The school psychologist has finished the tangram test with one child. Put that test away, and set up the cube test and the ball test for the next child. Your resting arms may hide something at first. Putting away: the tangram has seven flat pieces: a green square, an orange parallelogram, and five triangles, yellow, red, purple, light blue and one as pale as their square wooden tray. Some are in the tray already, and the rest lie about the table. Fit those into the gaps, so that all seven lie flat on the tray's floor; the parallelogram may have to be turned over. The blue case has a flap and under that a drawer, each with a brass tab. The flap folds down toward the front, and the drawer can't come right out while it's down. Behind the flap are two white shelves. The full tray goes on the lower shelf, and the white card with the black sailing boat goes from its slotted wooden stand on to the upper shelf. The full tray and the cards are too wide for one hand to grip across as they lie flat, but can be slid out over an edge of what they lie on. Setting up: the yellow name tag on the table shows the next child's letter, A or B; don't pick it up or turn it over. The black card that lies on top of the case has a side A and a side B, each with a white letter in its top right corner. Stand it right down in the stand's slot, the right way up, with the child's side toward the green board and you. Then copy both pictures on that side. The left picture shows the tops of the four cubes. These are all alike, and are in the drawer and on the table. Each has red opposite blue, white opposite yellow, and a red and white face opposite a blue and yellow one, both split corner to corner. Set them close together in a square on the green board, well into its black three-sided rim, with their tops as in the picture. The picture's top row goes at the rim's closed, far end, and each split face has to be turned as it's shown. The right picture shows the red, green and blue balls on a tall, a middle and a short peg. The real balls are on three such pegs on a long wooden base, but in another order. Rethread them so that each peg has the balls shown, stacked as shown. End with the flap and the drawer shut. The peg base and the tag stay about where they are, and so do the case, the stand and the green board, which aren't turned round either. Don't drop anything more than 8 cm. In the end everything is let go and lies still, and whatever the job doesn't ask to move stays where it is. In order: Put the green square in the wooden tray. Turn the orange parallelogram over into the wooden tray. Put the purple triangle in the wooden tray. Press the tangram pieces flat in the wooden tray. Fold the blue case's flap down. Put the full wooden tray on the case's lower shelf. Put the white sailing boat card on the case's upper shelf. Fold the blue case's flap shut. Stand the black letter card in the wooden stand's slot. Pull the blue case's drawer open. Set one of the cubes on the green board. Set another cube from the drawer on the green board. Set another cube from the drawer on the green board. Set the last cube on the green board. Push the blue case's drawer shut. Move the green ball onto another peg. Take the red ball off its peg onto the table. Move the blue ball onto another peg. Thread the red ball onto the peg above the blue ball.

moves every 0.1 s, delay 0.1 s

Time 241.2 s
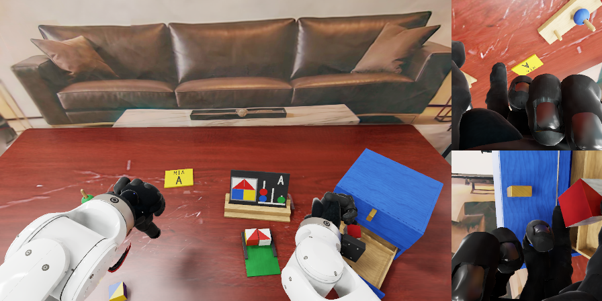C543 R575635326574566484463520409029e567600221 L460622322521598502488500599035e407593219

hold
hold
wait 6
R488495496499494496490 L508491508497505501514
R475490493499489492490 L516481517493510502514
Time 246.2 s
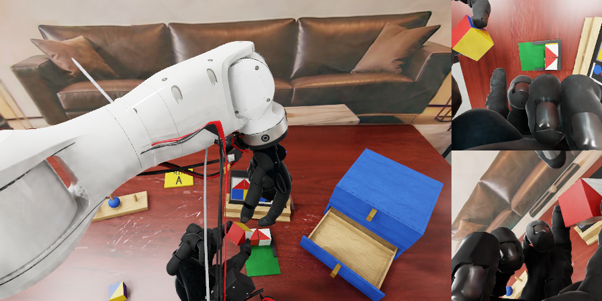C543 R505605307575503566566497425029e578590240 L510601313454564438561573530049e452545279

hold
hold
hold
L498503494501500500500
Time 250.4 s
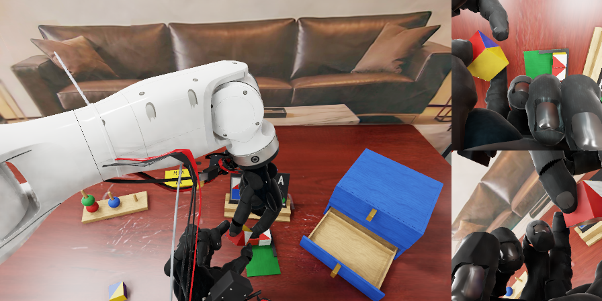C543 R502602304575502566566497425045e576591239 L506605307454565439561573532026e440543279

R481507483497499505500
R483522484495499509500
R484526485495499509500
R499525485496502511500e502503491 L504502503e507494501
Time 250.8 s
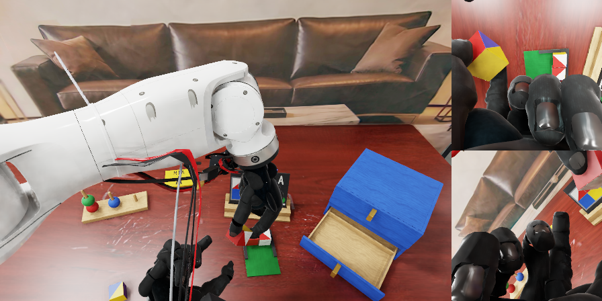C543 R495608298574513566567500426045e572594235 L506605307454565439561573532026e441543280

R511525483496504514500e511502487 L508504507e514495501
R524521484497506513500 L508509509504503498490
R530514485499507513500 L508513507506505493490
R526508490499506509500 L505512502504505493490
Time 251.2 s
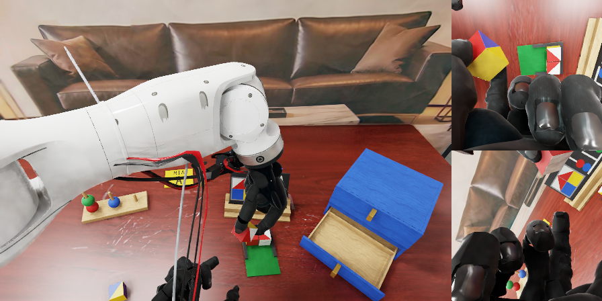C543 R501615293574528561561509421045e576594231 L509608310454569443564569533026e443543280

R527507493499506509500 L503514503504505493490
R531506494499508511500 L506516504506506491490
R528506495499507508500 L504514502504505493490
R528500497499505507500 L503513501504504493490
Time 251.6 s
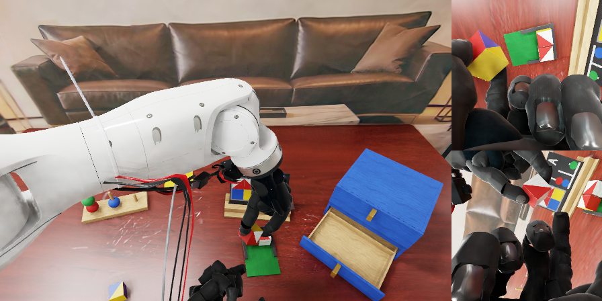C543 R513618290575539553551516416045e585592225 L512613312458578453574559532026e439546279

R533496498499505507500 L505514504506505492490
R533495499499505507500 L505514502505505492490
R532492501499503504500 L505514502504505492490
R533487504499501502500 L505514502504506492490
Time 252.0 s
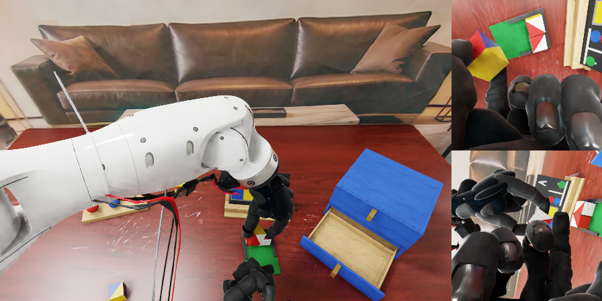C543 R526617289574547548544519412045e594587222 L515618314464586464583547531026e436550278

R532486505499501501500 L504515502505505492490
R531484508499500500500 L504515502505505492490
R531483510500498499500 L504515503505505492490
R531482511501498498500 L505515503504505492490e494503498
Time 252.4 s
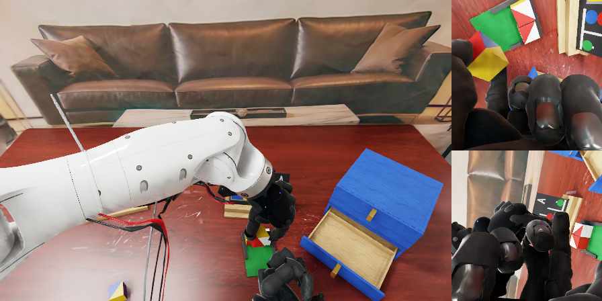C543 R539612291574549546544517412045e606577220 L517623315472592474590535526026e433554276

R531485512500498498500 L505515502504505492490e495502499
R531485514500497498500 L502516506506505493490
R531485515501497497500 L502515505506505493490
R531487517501498497500 L503517503505505493490
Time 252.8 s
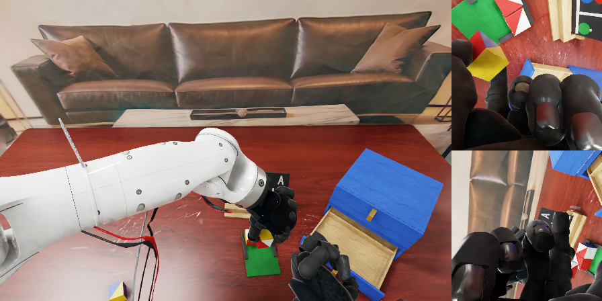C543 R553606297574546549548515414045e616561218 L521629317483597486596520519026e431556275

R531489518501498498500 L504516504505504492490
R529490518501498498500 L503515504504504493490
R519494512 L500511502502502496490
R515495511 L500510502502501497490
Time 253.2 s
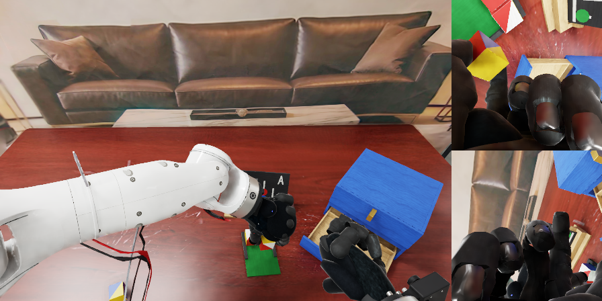C543 R563603302573545551550514415045e621550216 L523633318491599493598510514026e431559274

R514497511501499499500 L502509502503502496490
R515496511 L500509502502502497490
R512498509 L500507502501502497490
R509498508500499500500 L501506502501501498490
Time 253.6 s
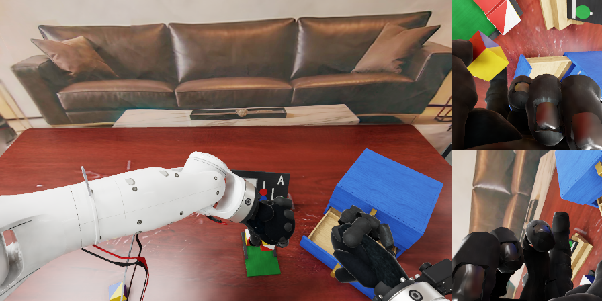C543 R568603306573544552551514415045e622546215 L524636319496600496599504511026e431560274

R508498506 L501506501501501499490
R507498505 L501505501501501499490
R506498505 L500504501501501498490
R506498505 L500504501
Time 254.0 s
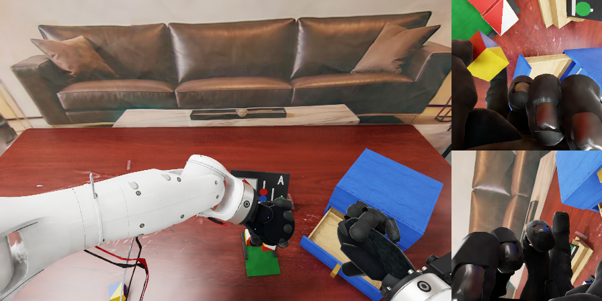C543 R571602308573544552552514416045e622544214 L524637320499600498600501509026e432561274

R506498505 L499505501501500499490
R504499504500499499500 L499504501
R502499503 L499503500
L499502501
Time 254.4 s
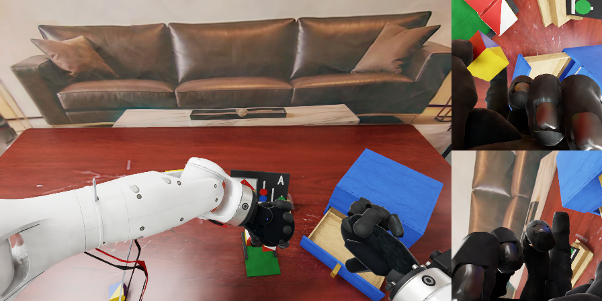C543 R572602309573544553553514416045e623543214 L525638320500600499600500508026e432561273

L499502501
L499502500
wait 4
L499508500499502501490
L498515500497504502490
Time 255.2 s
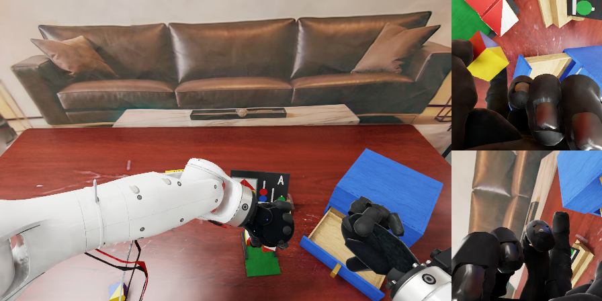C543 R572602310573543553553514416045e623543214 L524639320500600499600500508026e433561273

L500518499498503502490
L502516500
L502513498
L501508498
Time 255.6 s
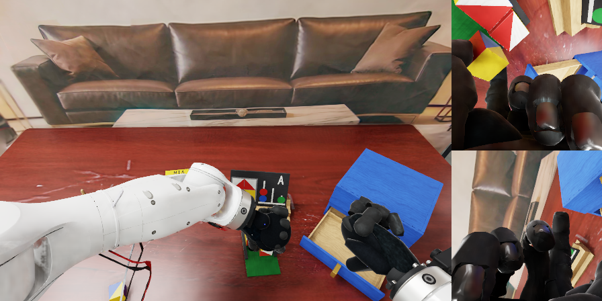C543 R572602310573543553553514416045e623543214 L524645320498600497600502505026e438563273

L502506499
L502506500
L501505499
L502502501
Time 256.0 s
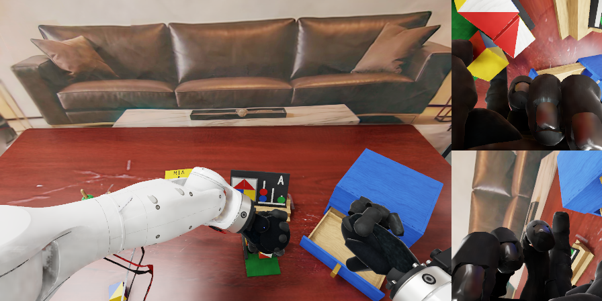C543 R572602310573543553553514416045e623543214 L524648320498600497600502505026e440564273

L504501505
L505500506
L504500504
L502499501
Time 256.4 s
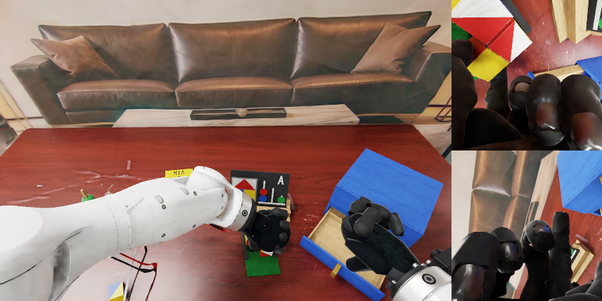C543 R572602310573543553553514416045e623543214 L525649322498600497600502505026e442564273

L501499500
hold
hold
L501499500500500500516
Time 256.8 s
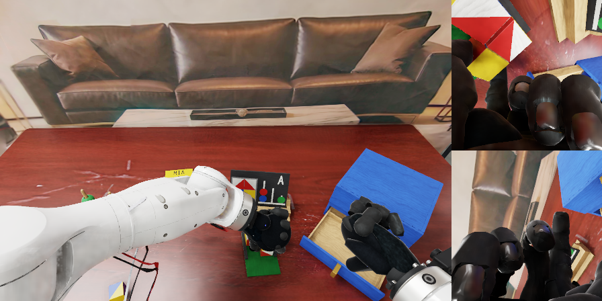C543 R572602310573543553553514416045e623543214 L525649322498600497600502505026e443564273

L501499500500500500516
L501499500500500500509
hold
hold
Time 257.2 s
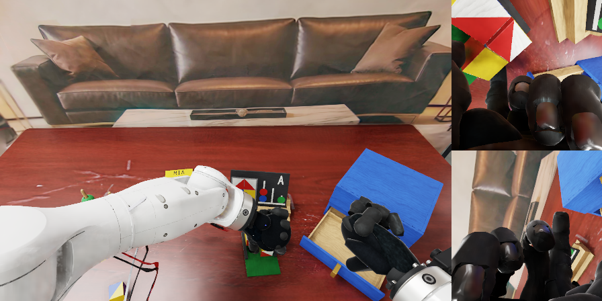C543 R572602310573543553553514416045e623543214 L525649322498600497600502505035e443564273

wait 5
L500495500500500500513
L500489500500500500513
L499481501500500499506
L498476502
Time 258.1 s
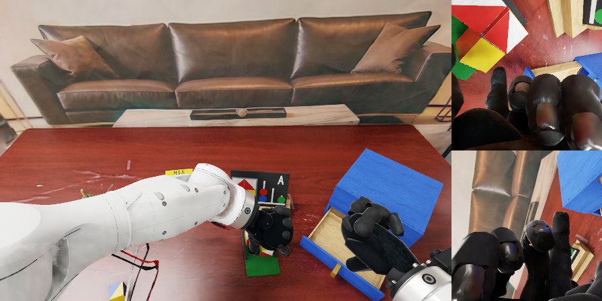C543 R572602310573543553553514416045e623543214 L526646321498600497600502505047e440563273

L486476499500492502500
L474477496501484504500
L469486492501484503500
L473496492501486502500
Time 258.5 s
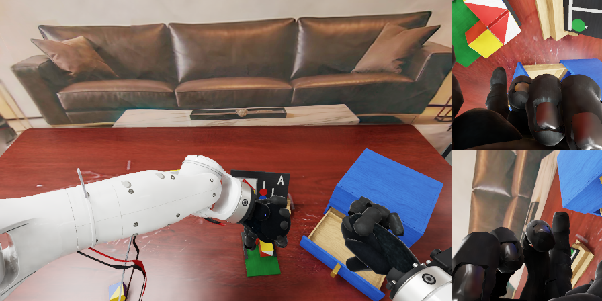C543 R572602310573543553553514416045e623543214 L520636321495600497598505519047e428561273

L478502492500489502500
L487502495499494501500
L490501497500495501500
L490500497500494501500
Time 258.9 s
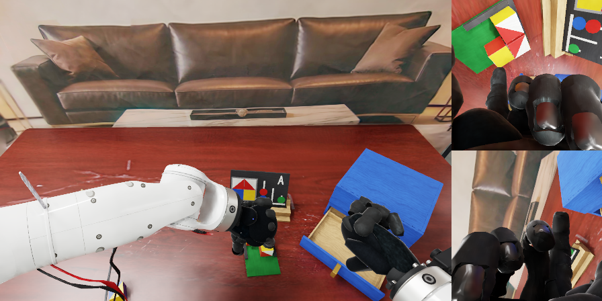C543 R572602310573543553553514416045e623543214 L513636319493600497594507532047e418562269

L489501496500494501500
L490502497500495501500e490506492
L491502497500495501500e491506492
L492502496500495500500
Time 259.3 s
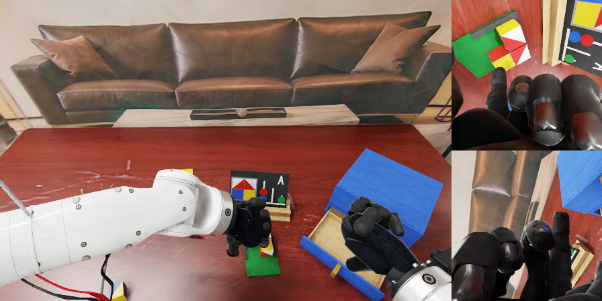C543 R572602310573543553553514416045e623543214 L510635318492600497592509539047e415563267

L492501496500495500500
L493501497499497501500
L496502499
L498502500
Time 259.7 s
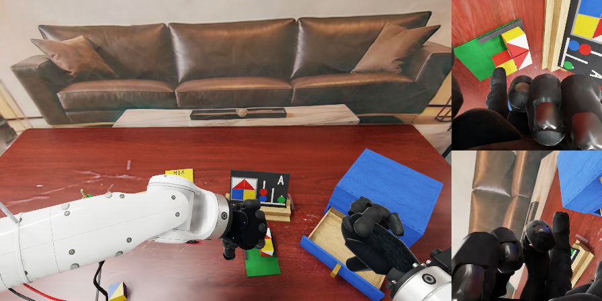C543 R572602310573543553553514416045e623543214 L508635317491600497589509544047e412564265

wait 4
L498502500501499500500e499502498
L497505498502498502500e499507495
L495509496503496504500e499513492
L494512494505494506500e499519487
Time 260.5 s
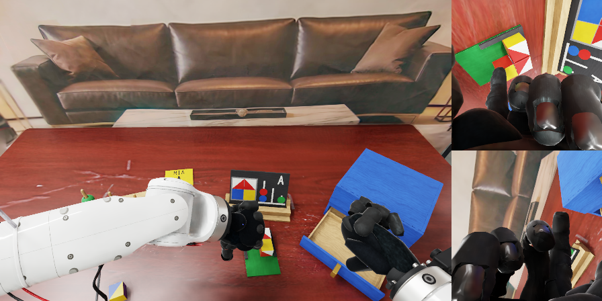C543 R572602310573543553553514416045e623543214 L506637317488599499588511547047e412567263

L490514493506492507500e499524482
L486513492507489508500e498527478
L480511492508486509500e498529473
L474507490508483508500e497530469
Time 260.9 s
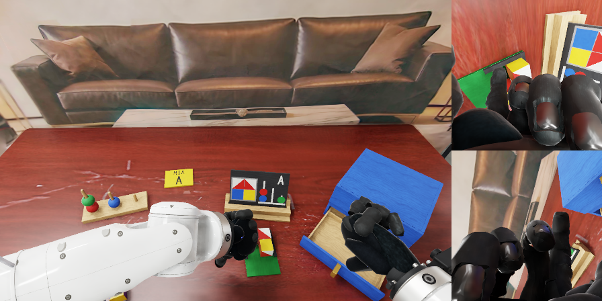C543 R572602310573543553553514416045e623543214 L498642317473596509577516562047e412576255

L467503489508480508500e497529465
L459500487508477508500e497527463
L454497484507475508500e497524461
L450495480506475508500e497521461
